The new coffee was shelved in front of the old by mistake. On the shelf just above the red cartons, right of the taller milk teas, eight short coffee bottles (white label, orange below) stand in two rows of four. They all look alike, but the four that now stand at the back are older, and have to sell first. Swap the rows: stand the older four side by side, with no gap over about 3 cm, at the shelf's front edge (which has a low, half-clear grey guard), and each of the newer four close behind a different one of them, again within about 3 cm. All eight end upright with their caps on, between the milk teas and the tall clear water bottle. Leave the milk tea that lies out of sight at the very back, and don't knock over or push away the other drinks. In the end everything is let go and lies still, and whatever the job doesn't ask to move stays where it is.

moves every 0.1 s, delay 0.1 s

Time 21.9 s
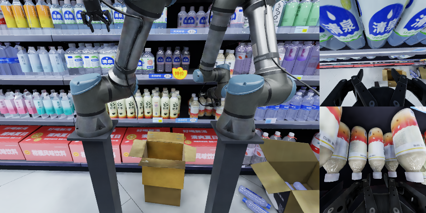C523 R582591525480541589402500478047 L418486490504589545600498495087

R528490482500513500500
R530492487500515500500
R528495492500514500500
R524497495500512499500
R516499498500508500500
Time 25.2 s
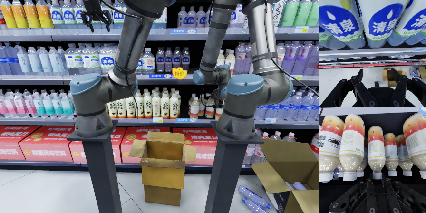C523 R595591517503541591400500504029 L418486490504589545600498495087

R470499481
R472499489
R477500493
R485500497
R490502497
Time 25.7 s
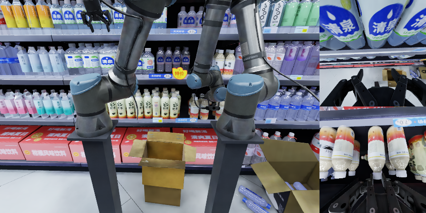C523 R583590511503541591400500504029 L418486490504589545600498495087

R496504498
R499506498
R501505499500500500518
R501502499500500500518
R501501499500500500518
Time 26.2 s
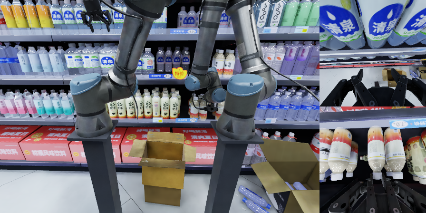C523 R581592510503540591400500504032 L418486490504589545600498495087

R501501498500500500512
hold
R501501498
hold
hold
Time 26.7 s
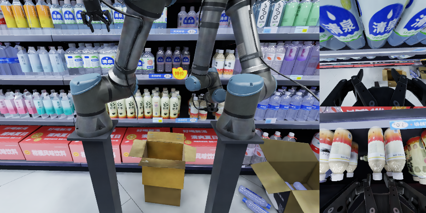C523 R581592510503540592400500504047 L418486490504589545600498495087

R500497496
R501493493
R507487486
R513483481
R526483479500499500500
R536486481
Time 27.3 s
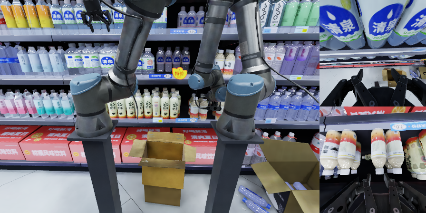C523 R585588504503540591400500503047 L418486490504589545600498495087

R546493486500498500500
R547498490500497500500
R544502494
R538502498
R530504500500499500500
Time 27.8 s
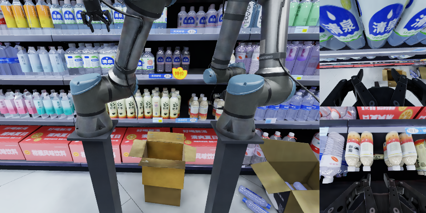C523 R604586498500541591400500500047 L418486490504589545600498495087

R525504501
R516504500
R510503500
R504501501
R502500502
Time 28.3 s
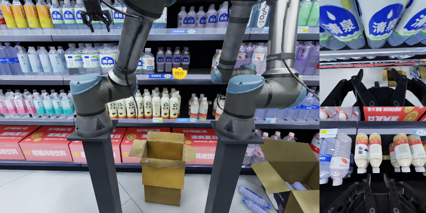C523 R613588498499541591400500499046 L418486490504589545600498495087

hold
hold
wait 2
R500503508
R499507516
R499510523
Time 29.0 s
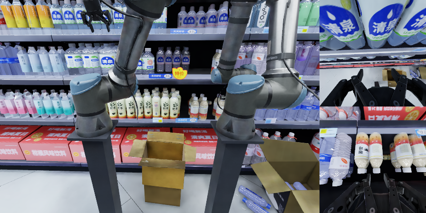C523 R613588500499541591400500499046 L418486490504589545600498495087

R499511524
R500509519
R500506513
R500502506500499500460
R500500503500499500460
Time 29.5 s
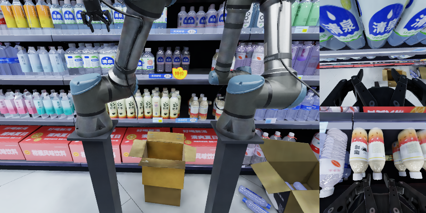C523 R613592508499541591400500499046 L418486490504589545600498495087

R500497500500500500460
R500494500500500500471
R500494500501500500471
R500497500501500500471
hold
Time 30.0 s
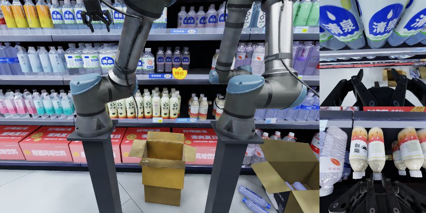C523 R613591508499541591400500498028 L418486490504589545600498495087

hold
hold
hold
R495500502
R490500503
R479500508
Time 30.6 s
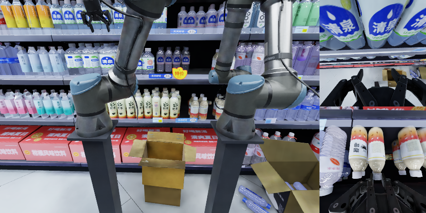C523 R612591509499540591400500499028 L418486490504589545600498495087

R471499510
R467499518
R468499521
R478499528
R485499530
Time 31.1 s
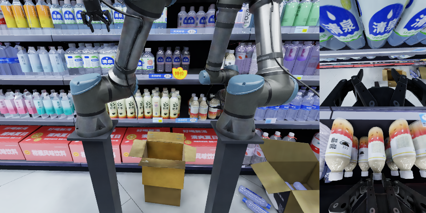C523 R600591516499540591400500499028 L418486490504589545600498495087

R495500527
R497500522
R499500515
R500500512
R500504505
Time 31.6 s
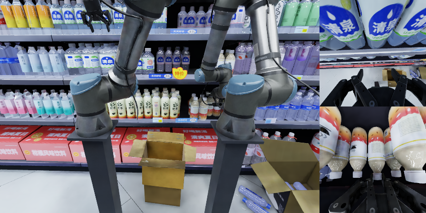C523 R597591526499540591400500499028 L418486490504589545600498495087

R501506502
R500504500500500500518
R500502500500500500518
R500500500500500500518
R500500500500500500512
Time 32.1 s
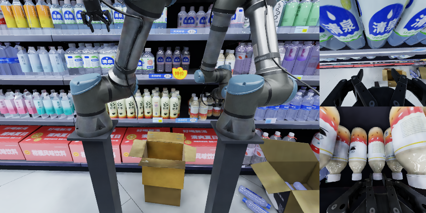C523 R597592527499540592400500499040 L418486490504589545600498495087

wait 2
R501497496
R501494492
R509489484
R516486479500501500500
R527488479500502500500
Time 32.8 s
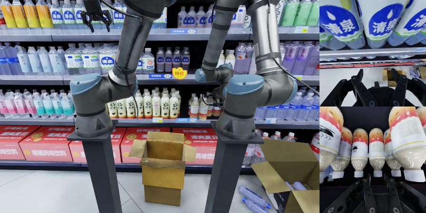C523 R599590523499540591400500499046 L418486490504589545600498495087

R531492484500503500500
R531498490500503500500
R526500493500503500500
R517501497
R511501499
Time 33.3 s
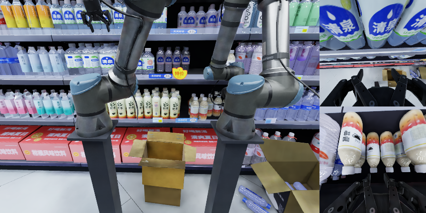C523 R611587517503541591400500503046 L418486490504589545600498495087

R505500500
R503501500
hold
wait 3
R500503509
R500507516
